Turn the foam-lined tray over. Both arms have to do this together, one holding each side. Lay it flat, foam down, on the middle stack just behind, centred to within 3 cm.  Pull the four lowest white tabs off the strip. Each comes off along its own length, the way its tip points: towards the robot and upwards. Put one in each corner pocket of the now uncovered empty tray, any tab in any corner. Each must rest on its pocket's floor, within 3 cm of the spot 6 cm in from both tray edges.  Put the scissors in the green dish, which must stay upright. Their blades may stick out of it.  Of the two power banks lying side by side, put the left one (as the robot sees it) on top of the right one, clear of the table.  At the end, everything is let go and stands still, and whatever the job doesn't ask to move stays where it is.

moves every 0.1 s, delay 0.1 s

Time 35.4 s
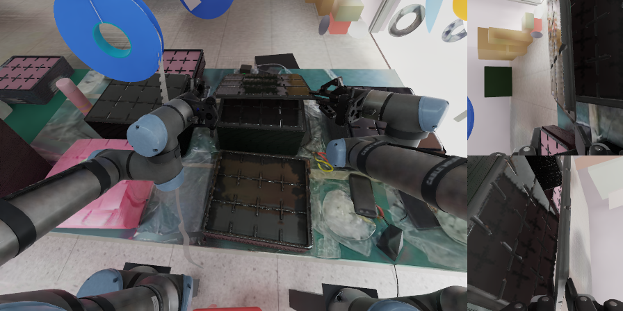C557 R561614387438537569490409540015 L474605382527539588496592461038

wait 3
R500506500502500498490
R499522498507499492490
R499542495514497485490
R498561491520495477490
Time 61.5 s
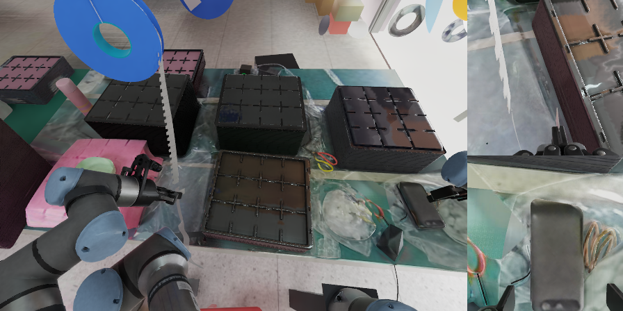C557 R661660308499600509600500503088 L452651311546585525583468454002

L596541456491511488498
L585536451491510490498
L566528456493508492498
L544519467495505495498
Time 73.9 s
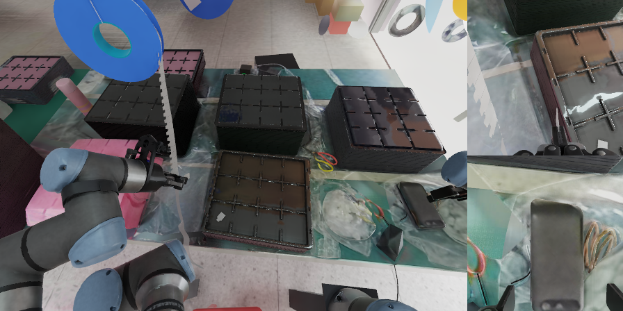C557 R661660308499600509600500503088 L458635318540586533587477456002

L582516515496514494498
L597522508495515493498
L612529497494516493498
L623536483493517493498
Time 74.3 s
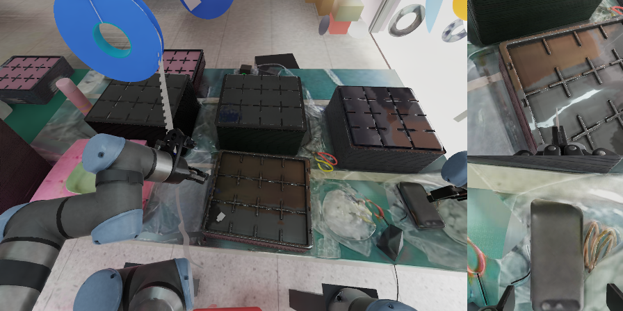C557 R661660308499600509600500503088 L476638322547585525580471447002

L597529481494513495498
L601533468494513495498
L601537455494513495498
L606542441493514495498
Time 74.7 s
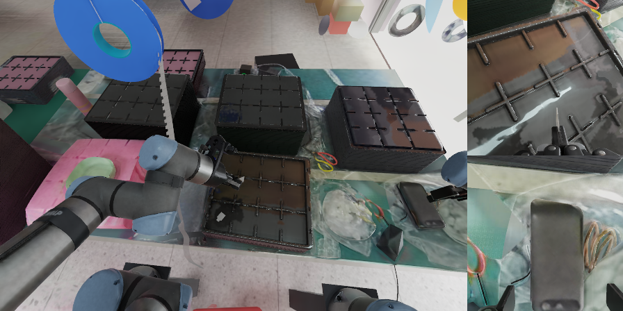C557 R661660308499600509600500503088 L502646318554583514571464440002

L583534449494511496498
L580535441494511496498
L572535436494510497498
L567534433494510497498
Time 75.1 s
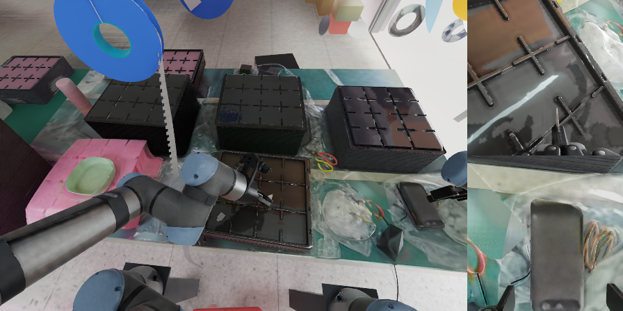C557 R661660308499600509600500503088 L524655305558582504564458435002

L558531436494509497498
L543525448496507498498
L528517465497504499498
L516510479498503499498
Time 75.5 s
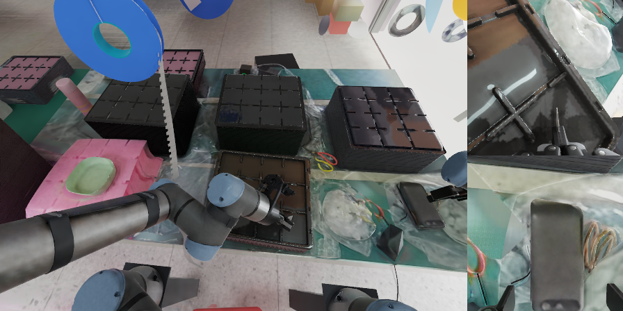C557 R661660308499600509600500503088 L538663290559580496558454432002

L509505489
L504502495
L503500497
L502500499
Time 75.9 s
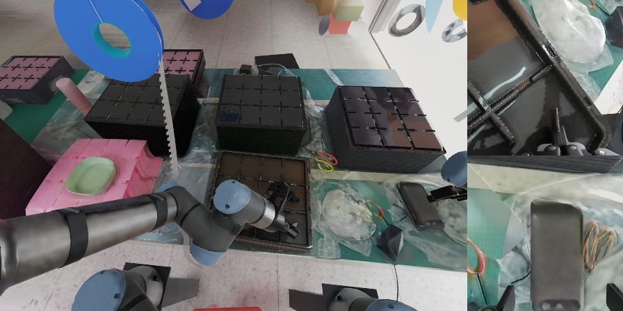C557 R661660308499600509600500503088 L541665286560580494556453432002

hold
hold
L501500499500500500514
L501500499500500500509
L500499499500500500509
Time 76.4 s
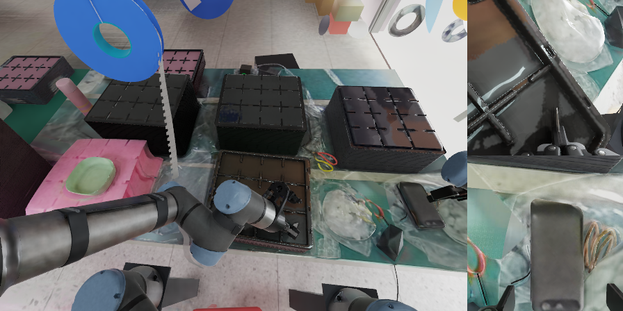C557 R661660308499600509600500503088 L541665286560580494556453432002

L500499500500500500509
L493492501500500500505
L500500500
L500500500
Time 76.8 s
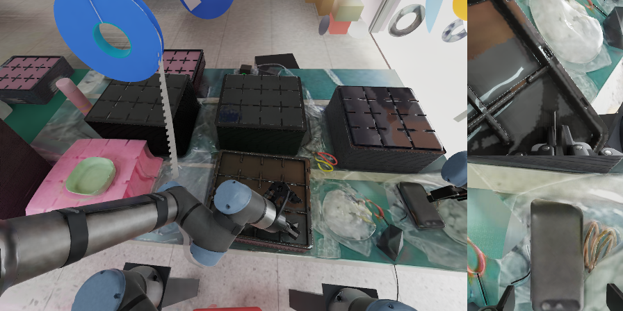C557 R661660308499600509600500503088 L541664286560580494556453432011

L501502499
L501502499
hold
hold
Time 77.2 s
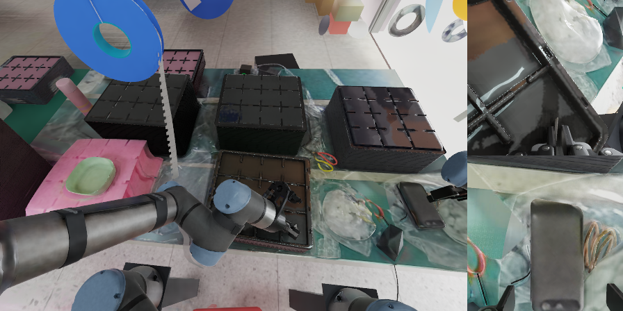C557 R661660308499600509600500503088 L541664286560580494556453432011

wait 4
L494492501
L488484501
L469471506500500500516
L453460510500499500516
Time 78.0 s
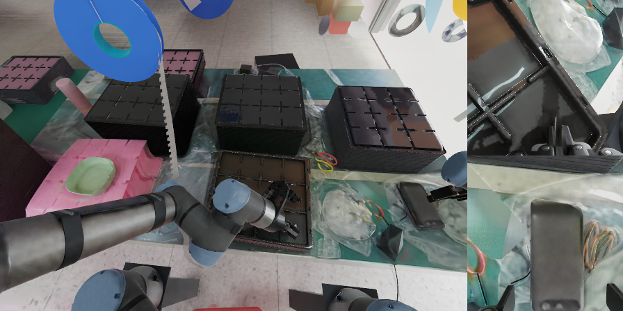C557 R661660308499600509600500503088 L540662286560580494556453432011

L438454513500499500516
L430451516500499499516
L425450516501498499510
L442462512
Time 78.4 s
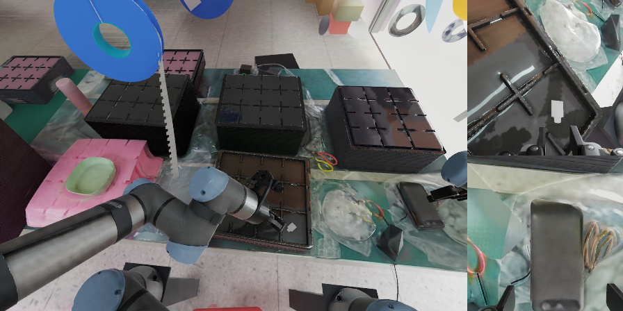C557 R661660308499600509600500503088 L527652290560580495556453432027

L441462512
L439461512
L433456515
L436455515501499499500
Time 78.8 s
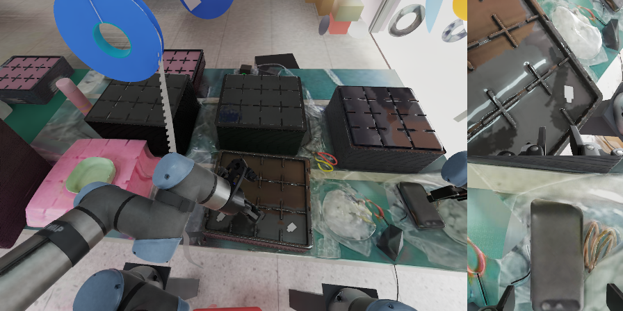C557 R661660308499600509600500503088 L512642294560580496557453433027

L440458513
L457469509
L473480505
L485488502
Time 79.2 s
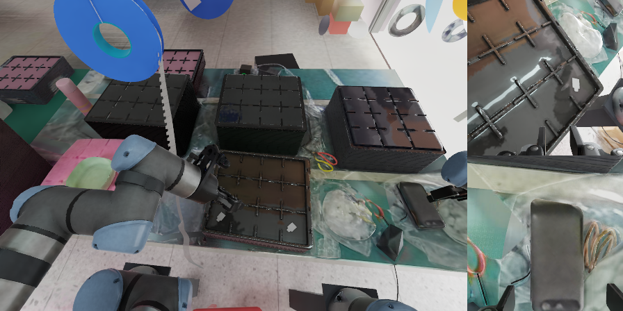C557 R661660308499600509600500503088 L499633297561580496557453433027

L493494501
L497496500
L499498500
hold
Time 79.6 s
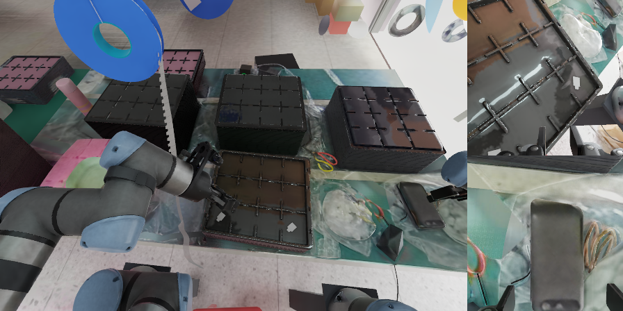C557 R661660308499600509600500503088 L495631297561579497557453433027

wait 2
L496499503500498500500
L486501511502496501500
L471505522504492502500
L452509533506488504500
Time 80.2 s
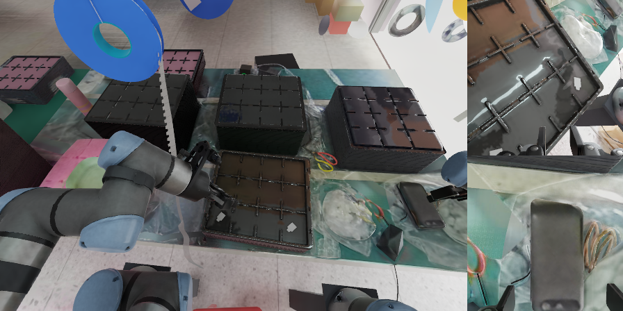C557 R661660308499600509600500503088 L494630299561579498558454433027

L434515541508484505500
L418519545509480507500
L406522544509478508500
L399525539509476510500
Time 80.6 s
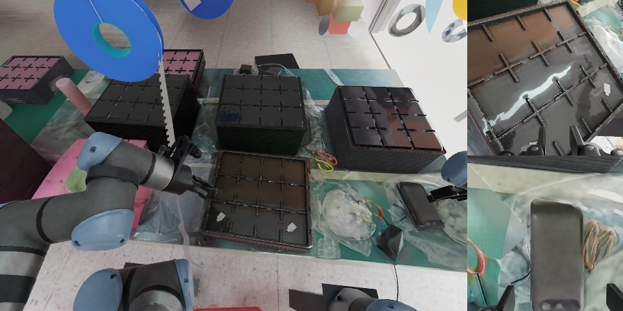C557 R661660308499600509600500503088 L480633308557581511568460438027

L397526532508476510500
L401526524507477511500
L410524516505479510500
L424521509504482509500
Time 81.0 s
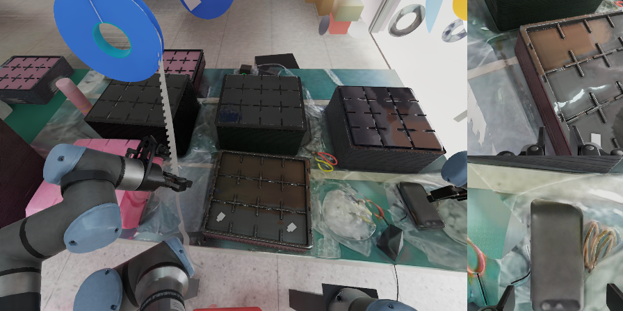C557 R661660308499600508600500503088 L455638317547584527582471450027

L444517504502487506500
L464512501501491504500
L479508500500495502500
L490505499
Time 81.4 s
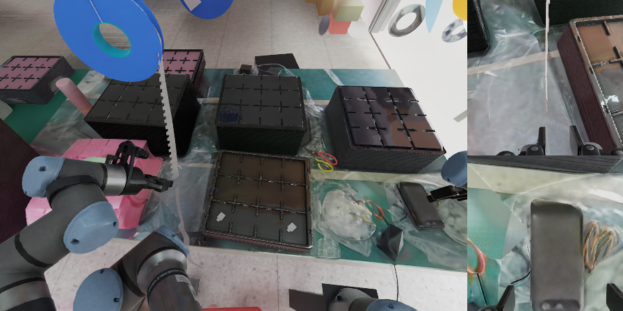C557 R661660308499600508600500503088 L440642319538586535589477460027

L495503499
L498502499
L499502499
L500502499
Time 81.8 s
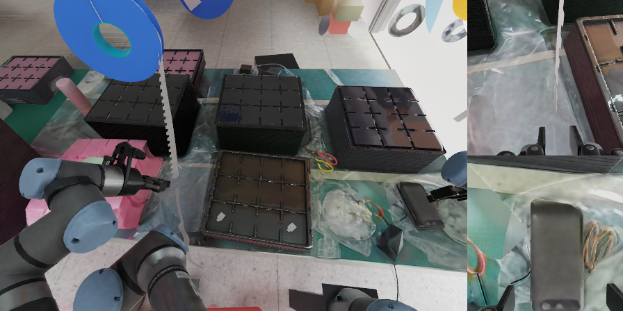C557 R661660308499600508600500503088 L438643319536586535590478462027

L500502499
L500502499
L500502499
L501502499
L501502499
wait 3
L501502502
L503506507
L506511514
L510516520
L514518522
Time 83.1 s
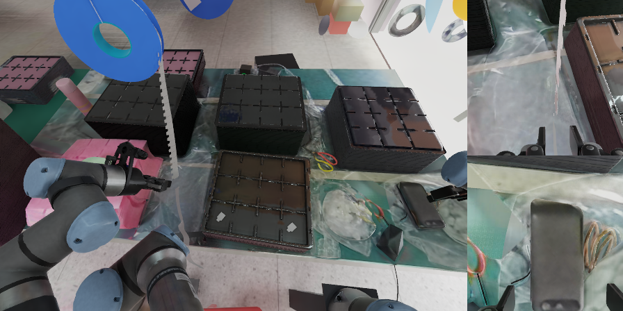C557 R661660308499600508600500503088 L439644320536586535590478462027

L514516519
L511512514
L507508508
L504504504
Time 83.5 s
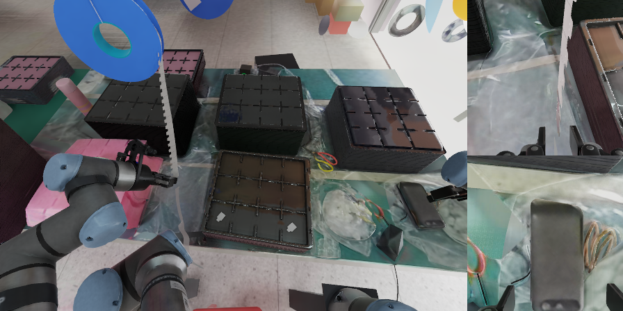C557 R661660308499600508600500503088 L442648325536586535590478462027

L502502502
hold
hold
hold
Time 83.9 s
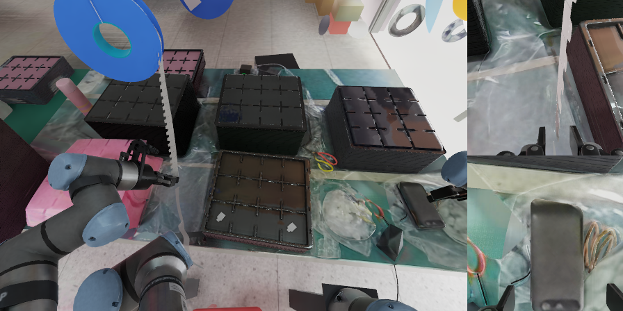C557 R661660308499600508600500503088 L443649325536586535590478462027

L500500501500500500473
L499500500500500500473
L499500500500500500473
hold
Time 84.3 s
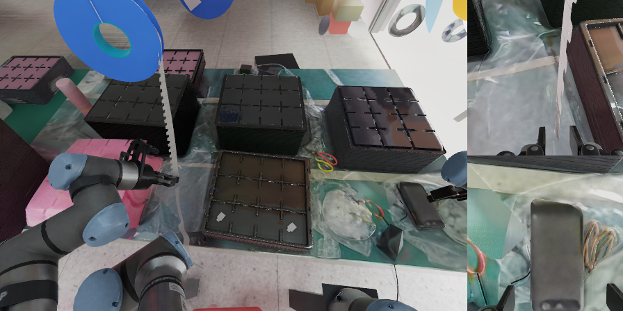C557 R661660308499600508600500503088 L443649326536586535590478462023

L499500500500500500480
L500500500500500500495
hold
hold
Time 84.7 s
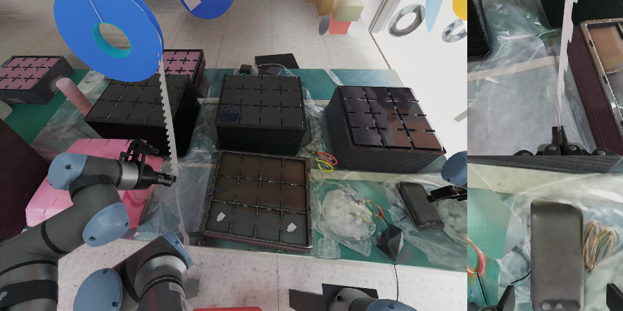C557 R661660308499600508600500503088 L443649326537586535590478462002

L498498497
L496495495
L493491488
L489486482
L486483478
L484479476
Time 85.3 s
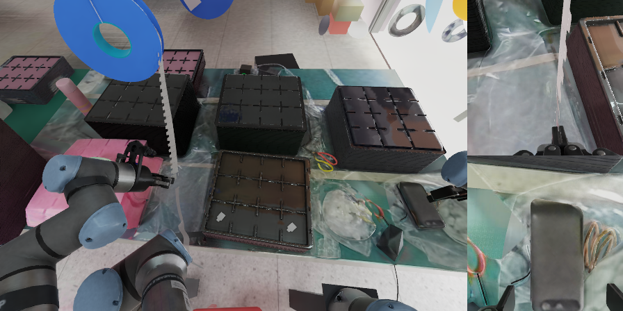C557 R661660308499600508600500503088 L441648323537586535590477462002

L490478480
L496478484
L514472496
L530467505
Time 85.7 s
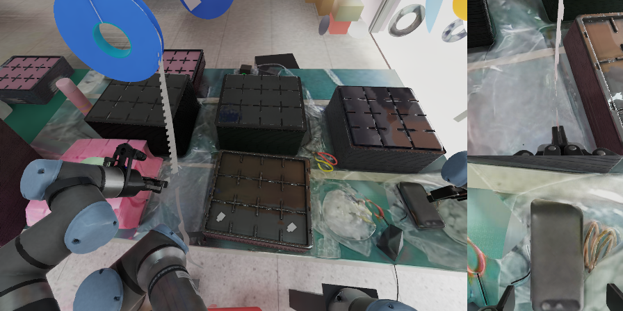C557 R661660308499600508600500503088 L439643318537586535590477462002

L543462513500501501498
L552459519
L556458521
L559457523499501501498
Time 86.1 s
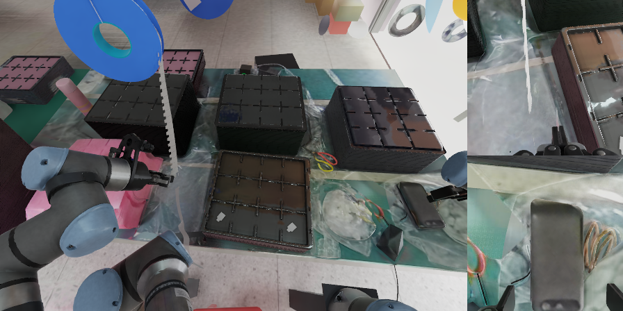C557 R661660308499600508600500503088 L447635320536587534590478462002

L554461521
L549465519
L535475514
L523483510
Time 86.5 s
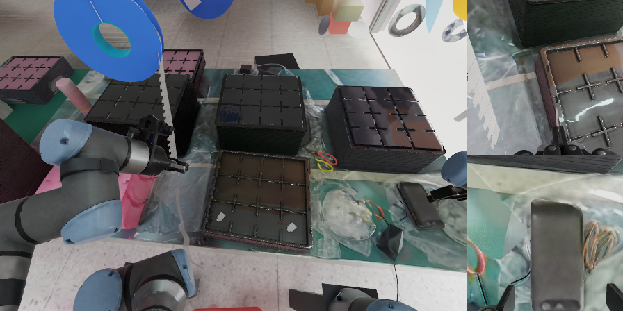C557 R661660308499600508600500503088 L460626325536587533589478461002

L513490506
L506494504
L503496502
L501497502
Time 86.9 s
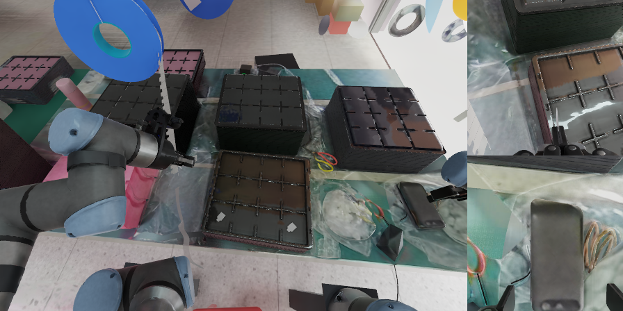C557 R661660308499600508600500503088 L464623326536587533589478461002

L500497501
L500497501
L500497501
L500498501
L500498501
L500498501
L500498501
L500498501
L500498501
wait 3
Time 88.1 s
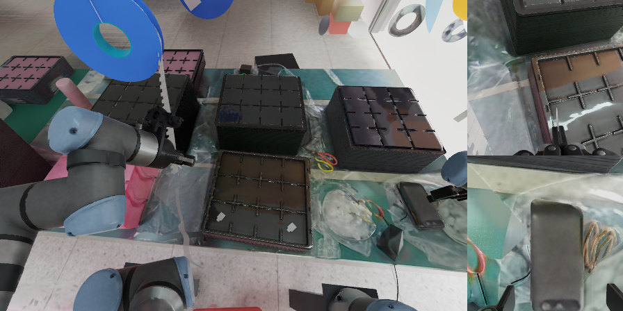C557 R661660308499600508600500503088 L465623327536587533589478461002

L502502503
L506508511499500498498
L513518523497500496498
L521532534495500494498
L531547543493499491498
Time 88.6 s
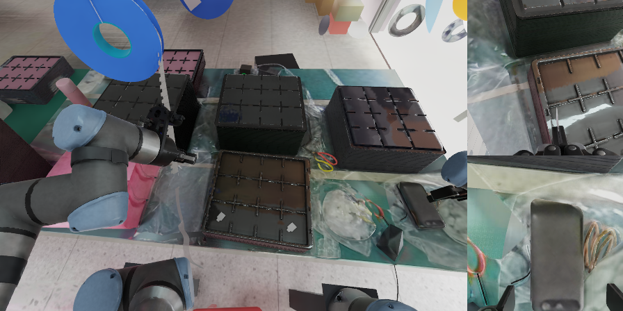C557 R661660308499600508600500503088 L466624330537587533589477461002

L541562547491499489498
L549574546489499488498
L554582540488499488498
L556586530488500489498
